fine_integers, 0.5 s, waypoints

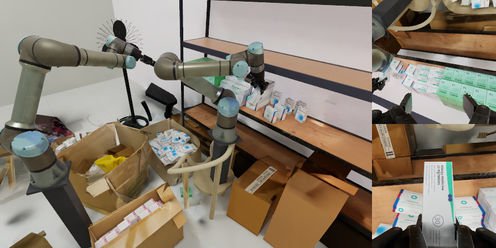R 98 -750 877, 12 -40 -91, 97 25 2, 41. L 498 -177 984, -17 -84 -52, 93 5 -37, 76. Camera -802 60 1399, 77 -27 -57, -33 -94 0
9780,-75013,87678,16955,21891,-3490,4083,49835,-17742,98428,14739,19098,-12149,7591

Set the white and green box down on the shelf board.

-4348,-75782,88235,17999,21886,-3349,91,49836,-17744,98419,14752,19090,-12154,7648
